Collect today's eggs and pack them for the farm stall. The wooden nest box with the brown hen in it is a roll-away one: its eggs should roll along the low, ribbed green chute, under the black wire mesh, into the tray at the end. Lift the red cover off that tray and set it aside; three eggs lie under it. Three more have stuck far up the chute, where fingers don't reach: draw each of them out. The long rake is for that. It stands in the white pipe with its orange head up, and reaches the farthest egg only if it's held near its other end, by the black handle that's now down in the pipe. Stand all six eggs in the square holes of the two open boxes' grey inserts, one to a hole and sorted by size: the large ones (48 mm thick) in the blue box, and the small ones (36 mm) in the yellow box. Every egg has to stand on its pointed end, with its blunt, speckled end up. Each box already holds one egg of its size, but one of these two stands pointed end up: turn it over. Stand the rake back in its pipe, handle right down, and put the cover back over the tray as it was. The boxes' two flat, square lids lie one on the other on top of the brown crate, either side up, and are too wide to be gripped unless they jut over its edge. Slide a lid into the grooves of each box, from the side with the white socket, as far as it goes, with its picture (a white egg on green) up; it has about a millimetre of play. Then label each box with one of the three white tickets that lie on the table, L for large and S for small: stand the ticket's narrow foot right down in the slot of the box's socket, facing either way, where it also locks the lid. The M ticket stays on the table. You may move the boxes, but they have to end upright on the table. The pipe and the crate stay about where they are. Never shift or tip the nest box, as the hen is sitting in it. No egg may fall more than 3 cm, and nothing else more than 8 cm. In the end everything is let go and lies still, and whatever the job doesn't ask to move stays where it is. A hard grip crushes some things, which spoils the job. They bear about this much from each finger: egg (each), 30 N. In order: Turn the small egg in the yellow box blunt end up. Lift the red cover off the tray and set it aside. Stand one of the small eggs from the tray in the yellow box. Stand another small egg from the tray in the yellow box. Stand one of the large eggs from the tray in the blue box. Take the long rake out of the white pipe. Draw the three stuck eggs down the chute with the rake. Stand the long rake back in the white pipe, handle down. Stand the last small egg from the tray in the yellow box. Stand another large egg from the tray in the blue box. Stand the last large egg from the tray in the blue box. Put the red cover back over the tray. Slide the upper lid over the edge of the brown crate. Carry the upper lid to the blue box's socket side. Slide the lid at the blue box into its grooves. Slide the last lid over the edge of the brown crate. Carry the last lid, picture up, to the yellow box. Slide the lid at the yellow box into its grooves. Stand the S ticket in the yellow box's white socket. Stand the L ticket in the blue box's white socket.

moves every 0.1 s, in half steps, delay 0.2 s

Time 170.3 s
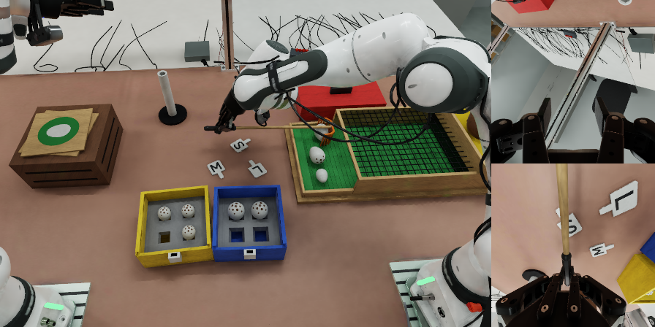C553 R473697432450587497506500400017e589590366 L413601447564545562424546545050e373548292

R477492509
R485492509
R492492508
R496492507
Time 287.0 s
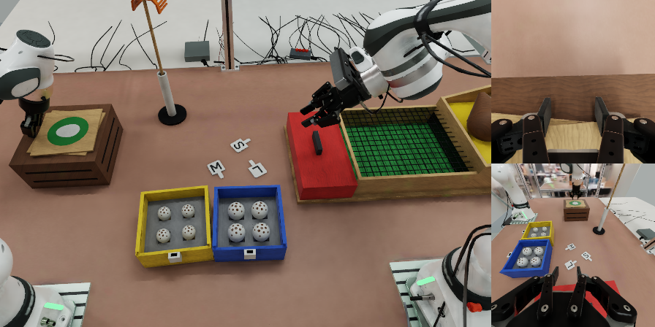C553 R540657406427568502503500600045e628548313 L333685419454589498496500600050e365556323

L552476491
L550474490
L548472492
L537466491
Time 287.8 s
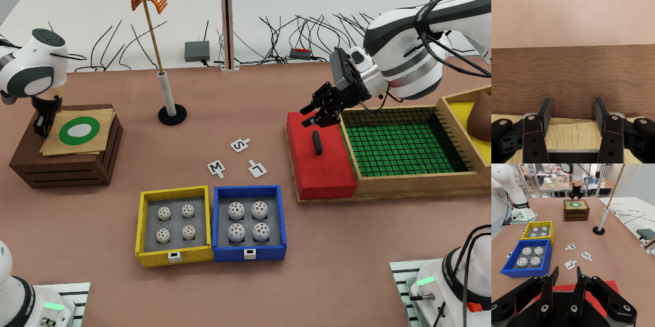C553 R540657406427568502503500600045e628548313 L341684419454589498496500600050e367556323

L493450488
L495456486
L497460487
L500464485
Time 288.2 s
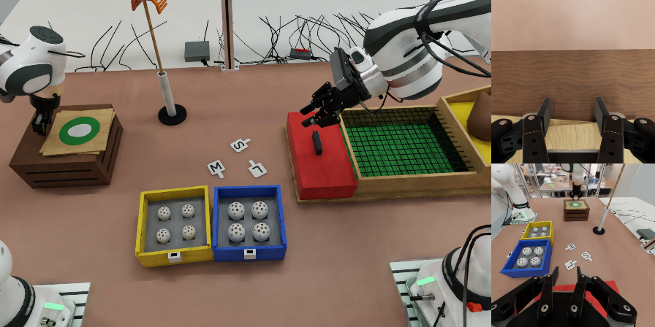C553 R540657406427568502503500600045e628548313 L340682419454589498495499600050e367555323

L500464485
L500464485
L500464485
L501468490
L500476492
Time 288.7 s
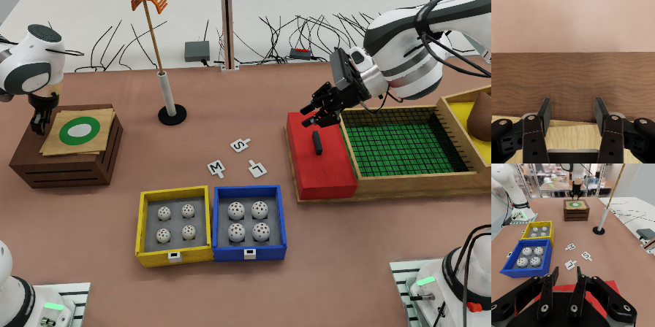C553 R540657406427568502503500600045e628548313 L340681419454589497494500600050e367555321

L501490494
L503502495
L503510495
L503510497
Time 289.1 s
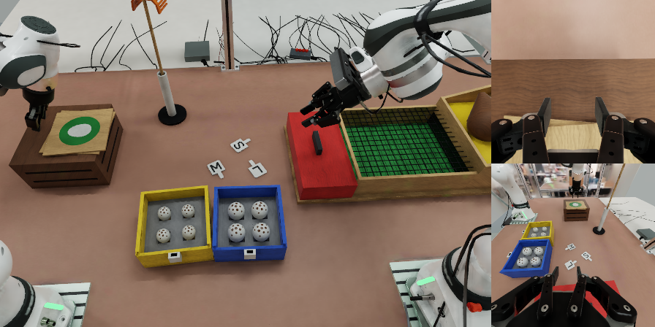C553 R540657406427568502503500600045e628548313 L340677418454589497494500600050e368554319

L502508499
L501506502
L501504504
L501502504
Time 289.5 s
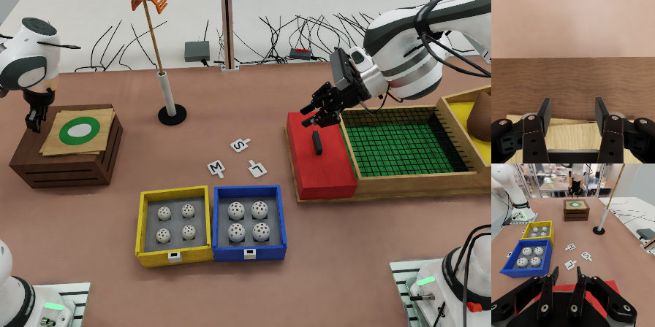C553 R540657406427568502503500600045e628548313 L340677417455589496494501600050e368554319

L501502504
L501502504
L501502504
L502504500
L503506497
L507512487
L509516480
L511520474
L511520472
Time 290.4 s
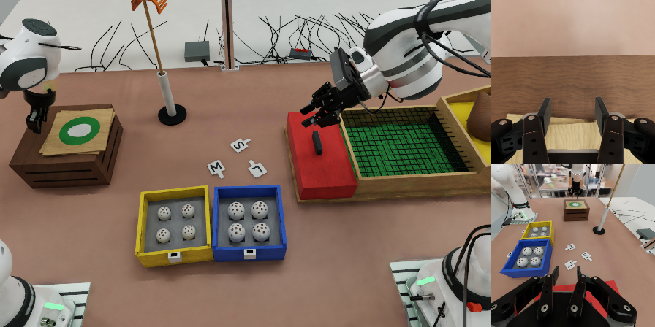C553 R540657406427568502503500600045e628548313 L341679416455589496495501600050e368554319

L508518477
L504514485
L500508492
L497504495
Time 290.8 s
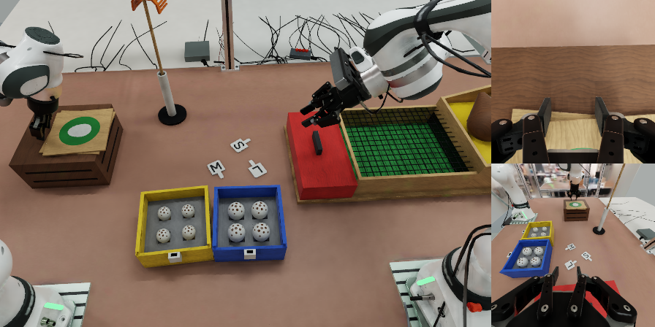C553 R540657406427568502503500600045e628548313 L343683413456590496494502600050e368554319

L496500499505500503500
L496500499505500503500
L496500499
L495498497
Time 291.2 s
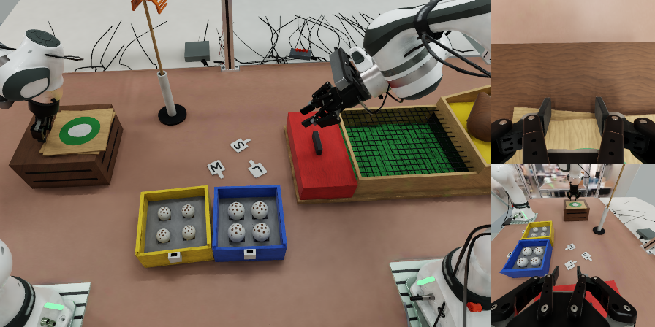C553 R540657406427568502503500600045e628548313 L343683413457590496494502600050e368554319

L495498497
L495498497
L497498497
L497498497
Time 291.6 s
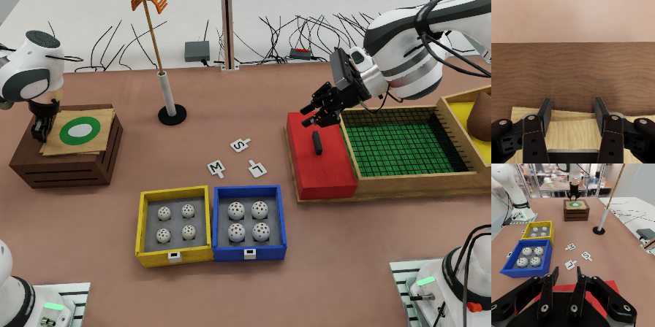C553 R540657406427568502503500600045e628548313 L343684413456590497494500600050e368554319

L497498497
L497498497
hold
hold
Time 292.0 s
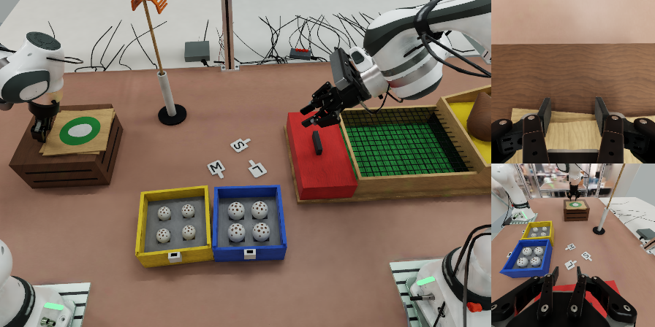C553 R540657406427568502503500600045e628548313 L342683413455589498494500600050e368553318

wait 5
L504498501
L506498501
L512496501
L516496502
L520496501
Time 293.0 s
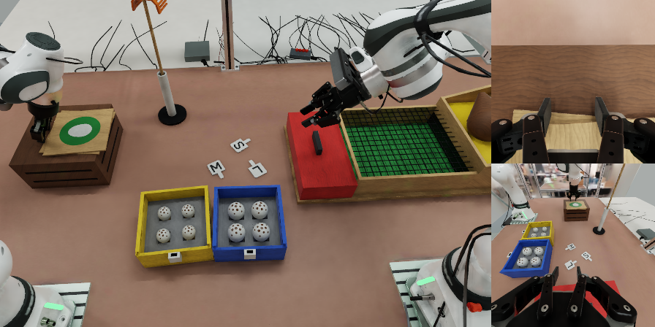C553 R540657406427568502503500600045e628548313 L343683413455589498495500600050e368553318

L525496500
L527498501
L529498499
L525500500
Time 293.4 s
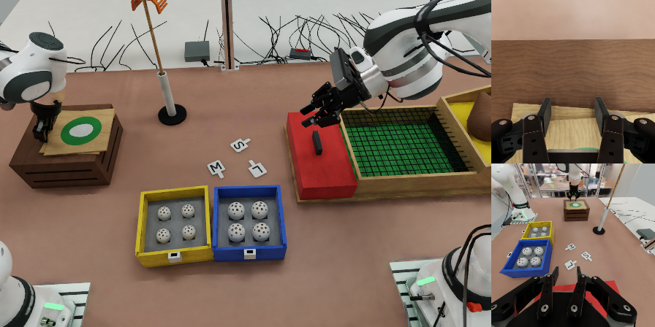C553 R540657406427568502503500600045e628548313 L345683413455589498495499600050e368553318

L523500500
L516500500
L513500499
L511500499
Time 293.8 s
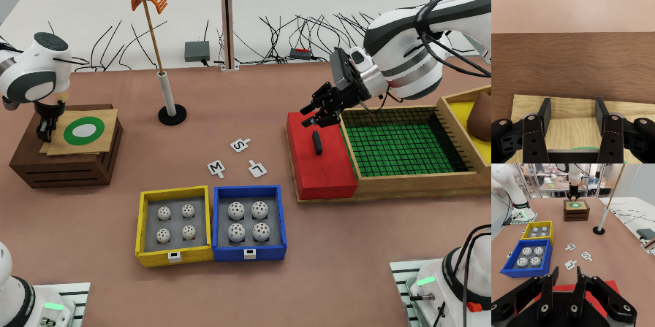C553 R540657406427568502503500600045e628548313 L347683413455589499495499600050e369553318

L511500499
L510500501
L508500502
L503500503
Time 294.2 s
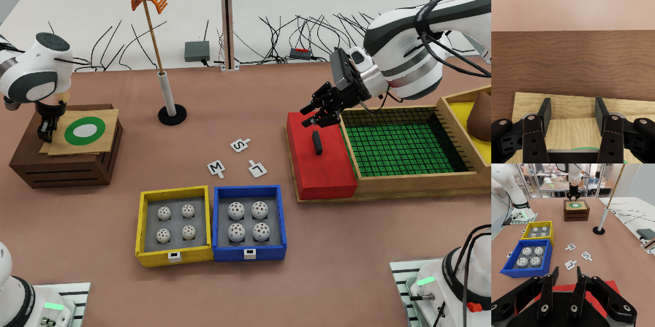C553 R540657406427568502503500600045e628548313 L348683413454589498495499600050e369553318

hold
L499500504
L499500504
L497500503
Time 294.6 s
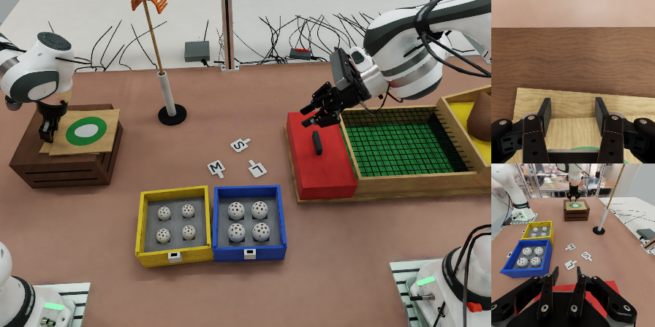C553 R540657406427568502503500600045e628548313 L349683412455589498494499600050e369553318

L497500503
L497500503
L498502501
hold
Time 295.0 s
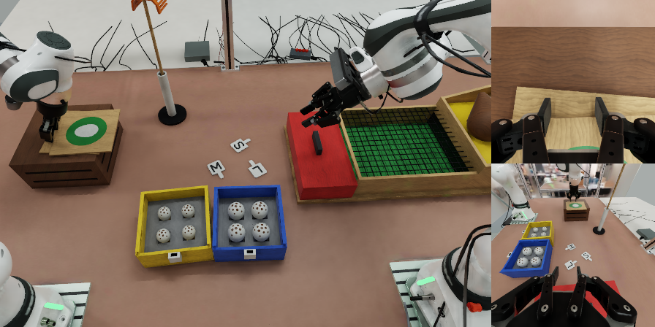C553 R540657406427568502503500600045e628548313 L349683413455589498494499600050e369553318

hold
hold
hold
L504502501
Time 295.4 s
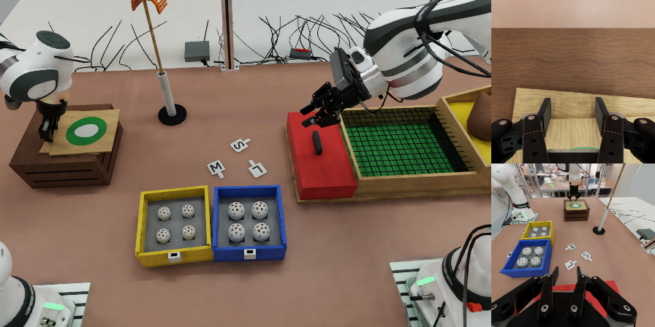C553 R540657406427568502503500600045e628548313 L348683413455589498494499600050e369553318

L508502500
L512502501
L514502502
L516502500
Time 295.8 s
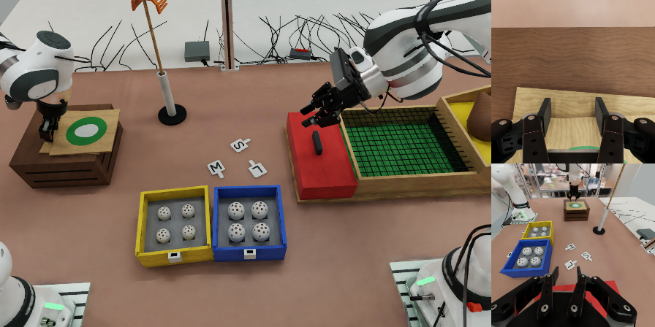C553 R540657406427568502503500600045e628548313 L349683413455589498494500600050e369553318

L516502500
L516504500
L513504499
L511504499
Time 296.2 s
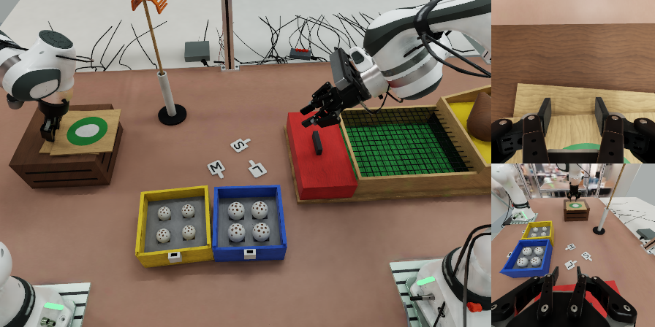C553 R540657406427568502503500600045e628548313 L350682413455589498495500600050e369553318

L508498500
L506490500
L511474499497502503500
L511456499495504505500
L532446498482516514490
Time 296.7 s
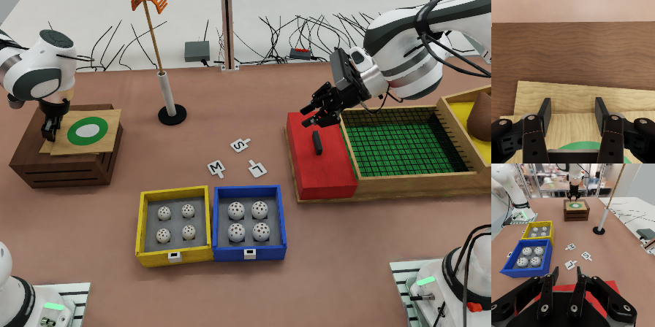C553 R540657406427568502503500600045e628548313 L351682413455589497495501600050e370553318

L551440494474528522490
L584444493459542533490
L608454497448554540500
L619466504441562547500
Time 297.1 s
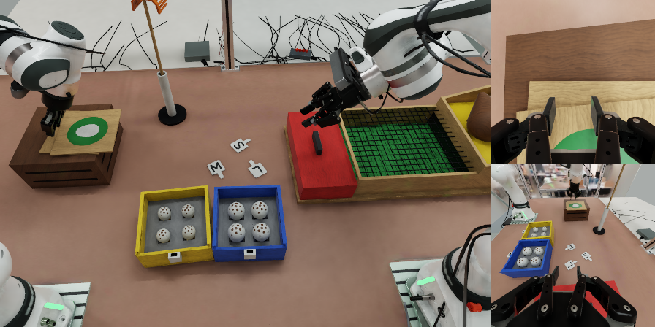C553 R540657406427568502503500600045e628548313 L356674411447584490505515599040e373554319

L620480516438566550500
L616490524436564550500
L612496531435562552500
L605508541431556552500
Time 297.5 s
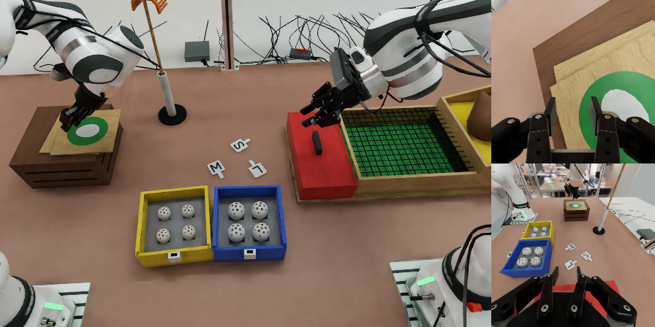C553 R540657406427568502503500600045e628548313 L376667407426566486529550582040e381559327

L601516551428550554500
L597534564426538555500
L594548576423530559500
L585564578429522558500
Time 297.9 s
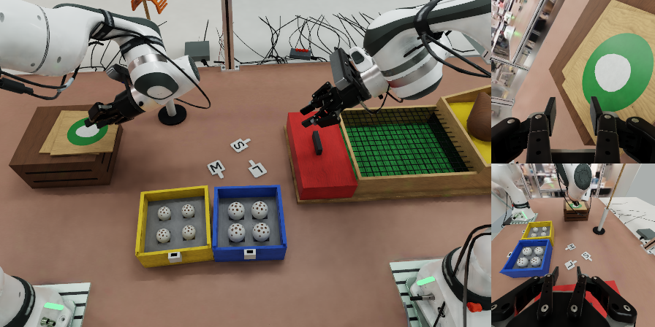C553 R540657406427568502503500600045e628548313 L393667410407535488528587540040e397578343

L580574576436518556500
L565576562456514544500
L553568551471510534500
L536546538489506520500
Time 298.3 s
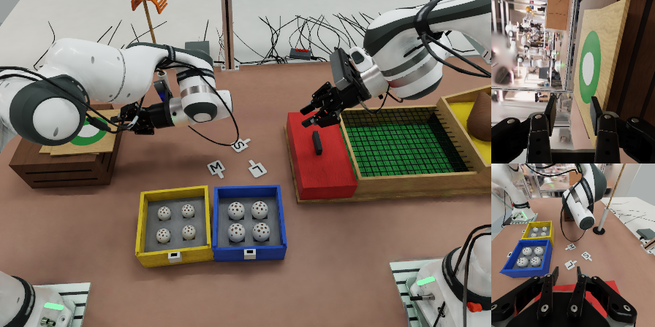C553 R540657406427568502503500600045e628548313 L402677417401509490509599505040e410600352

L523524533499506512500
L515502531506506508500
L511488528509508506500
L512484526509508506500
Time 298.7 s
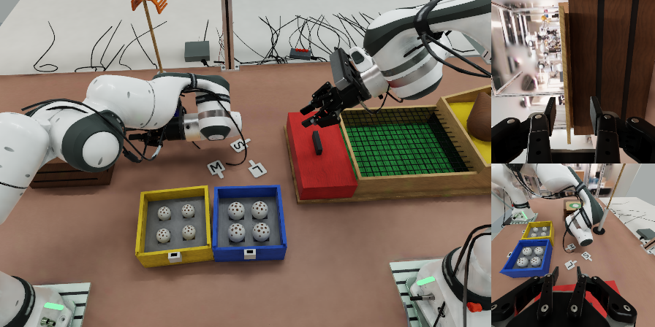C553 R540657406427568502503500600045e628548313 L405686418401502489503600496040e416616354

L512486524509510506500
L511488521506510508500
L510490519506510508500
L510492517506508508500
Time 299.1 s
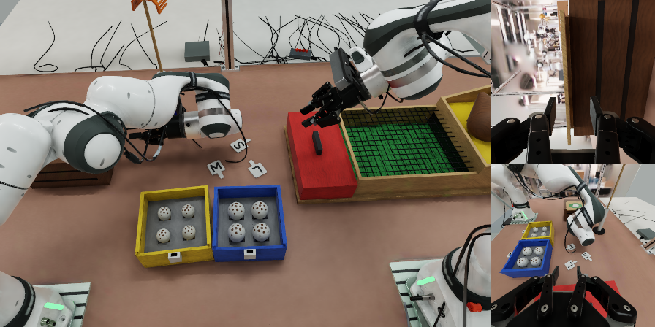C553 R540657406427568502503500600045e628548313 L405685419401503489503600497040e417618354

L509496513505506505500
L506500508
L501502504
L498502501
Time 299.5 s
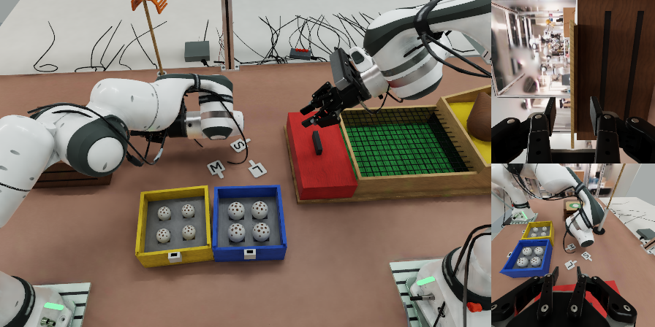C553 R540657406427568502503500600045e628548313 L407684421400499493499600500040e418619353

L496500501
L496500501
hold
hold
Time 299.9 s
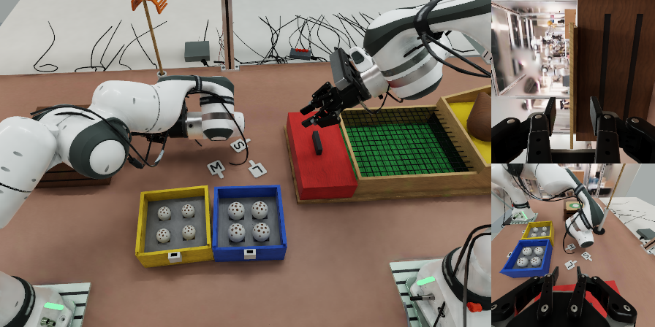C553 R540657406427568502503500600045e628548313 L407684422400499493499600500040e418619353

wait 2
L490502498
L482502497
L466502495
L452502494
L442502493
L436498492
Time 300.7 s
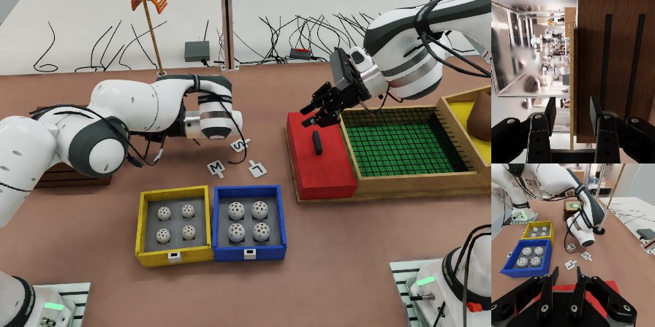C553 R540657406427568502503500600045e628548313 L403685422400499491499600499040e416618354

L443492489
L450486487503504497500
L462486486503504497500
L473486485505506497500
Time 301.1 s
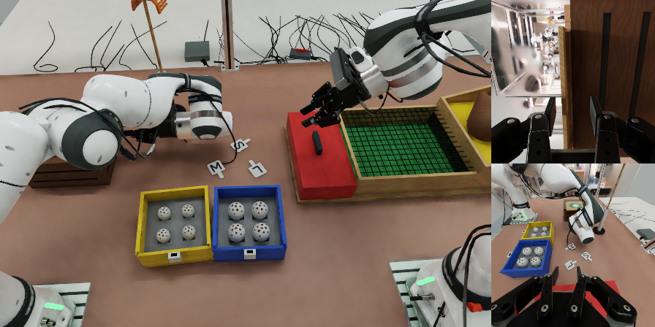C553 R540657406427568502503500600045e628548313 L395685422401498490499600498040e413615356

L481490485505506497500
L487492484505504497500
L489494485505504497500
L491494487505504497500
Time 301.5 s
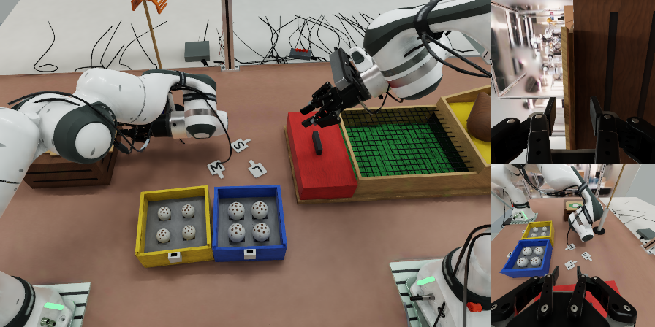C553 R540657406427568502503500600045e628548313 L394685422400498491499600498040e412613356

L491494487505504497500
L491494487505502497500
L491494487503502497460
L491496485499500498460
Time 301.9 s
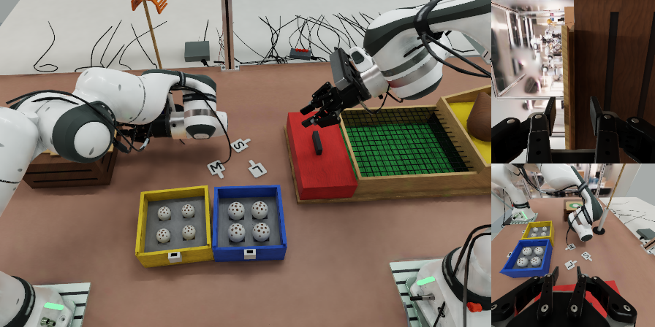C553 R540657406427568502503500600045e628548313 L394684422400499492499600501040e411611356

L492504483498500500460
L496508484498500501474
L499510489498500501489
L501508494498498501494
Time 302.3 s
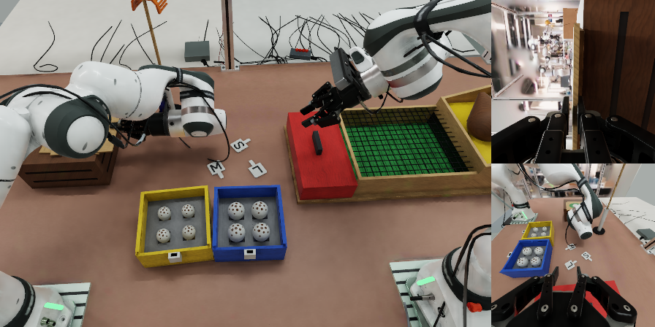C553 R540657406427568502503500600045e628548313 L392683421400500493500600501006e411608356

L502506499498498500494
L502506499498498500494
L502506499
L502506499
L502504500
L502504500
L502504500
L502504500
L502504500
L504504501
L504504501
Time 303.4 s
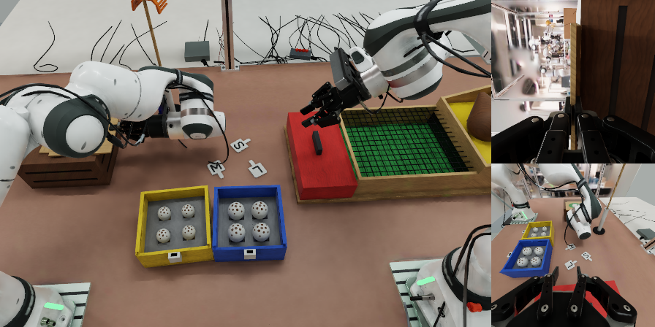C553 R540657406427568502503500600045e628548313 L392683420400500492500600500006e410607355

L504504501
L504504501
L504504501
L504504501
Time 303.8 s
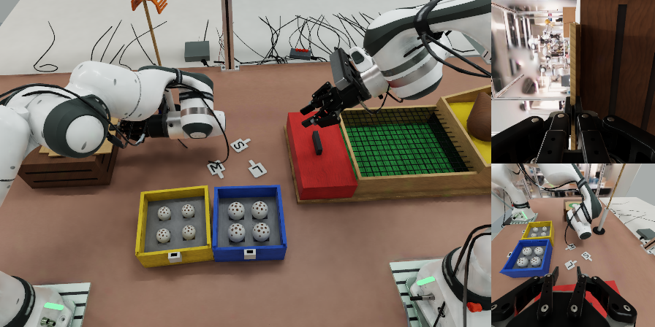C553 R540657406427568502503500600045e628548313 L392683420400500492500600500006e410608356

L504504501
L504504501
L504504501
L502504500
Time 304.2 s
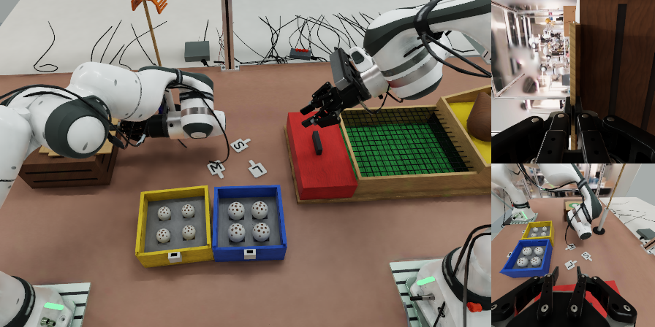C553 R540657406427568502503500600045e628548313 L392683420400500491500600499006e411608356

L502504500
L506498501
L510490502
L523474500500504500494
L535456499502506500494
L569430489502514500494
L594406479502522500494
L628380461501534502494
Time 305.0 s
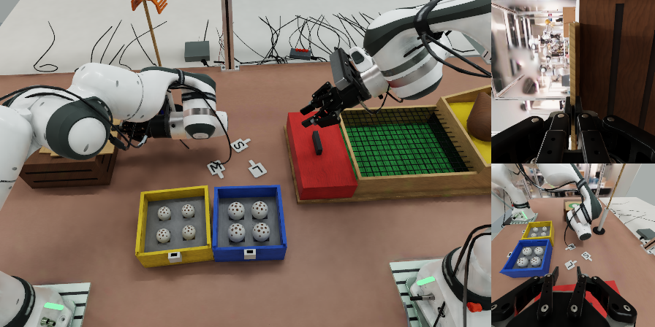C553 R540657406427568502503500600045e628548313 L398682419400501494501600499006e414607353

L649362449503544503494
L660362434503552505494
L658368425504556507494
L648390414506558510494
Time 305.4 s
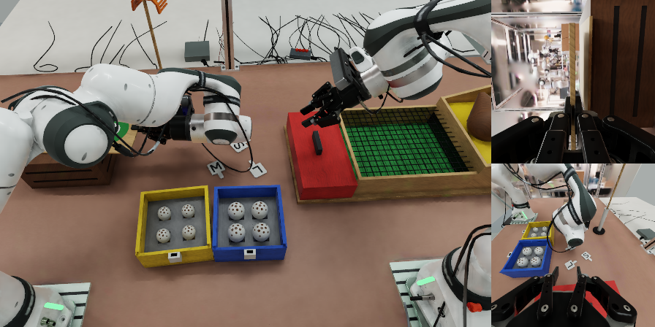C553 R540657406427568502503500600045e628548313 L420673412400504509504600498006e420602346

L641410408506558510494
L637430401508560510494
L638440397508560508494
L636446390511560507494
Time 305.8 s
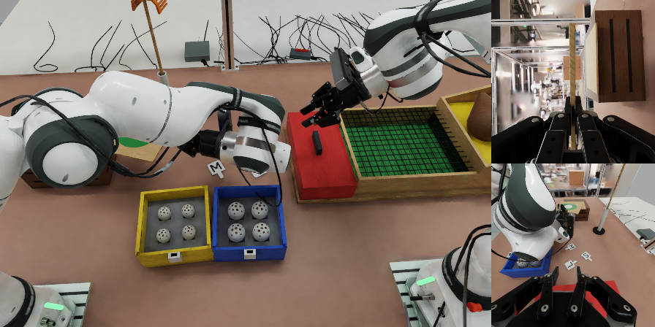C553 R540657406427568502503500600045e628548313 L447666395406505534504600496006e429595332

L635446386513558505494
L623444375513558505494
L615444366514558503494
R496502483500498492500 L603446355514558502494
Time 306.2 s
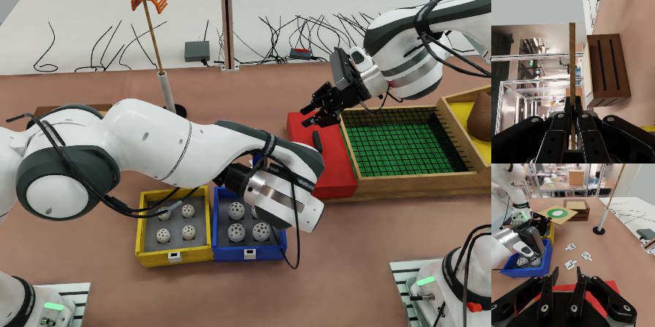C553 R540657406427568502503500600045e627548313 L473666371421505561501600494006e437594317

R491504465500498485500 L596446349515558500494
R477510420498496468500 L591446346517558498494
R466514382498496452500 L589446345517558498494
R458516343497496437500 L578460342516558496494
